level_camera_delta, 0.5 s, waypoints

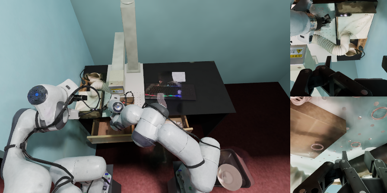R -311 1117 676, -39 76 53, -81 0 -59, 35. L -389 725 477, -5 85 52, -100 -4 -3, 88. Camera 1150, 0 83 56, 100 0 0

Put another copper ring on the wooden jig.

R496516500498497497499
